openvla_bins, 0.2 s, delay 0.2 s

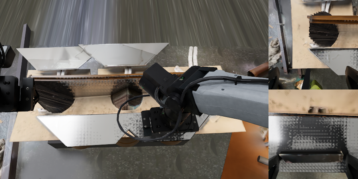R 90 114 555, -5 48 88, 99 -7 9, 98. L -277 19 430, -7 12 99, 100 -3 7, 98. Camera 563, 4 -48 -88

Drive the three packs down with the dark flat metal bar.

128 128 128 128 129 128 255 128 128 128 128 128 128 254
